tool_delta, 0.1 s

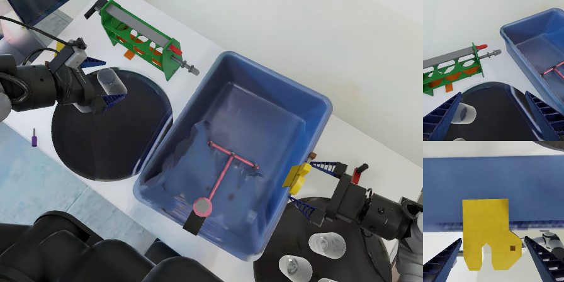R 230 781 115, -80 37 47, -50 1 -87, 101. L -246 681 355, 67 59 45, 56 1 -83, 103. Camera 935, 0 96 27, 100 0 0

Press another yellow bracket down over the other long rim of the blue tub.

R501501492500500500501
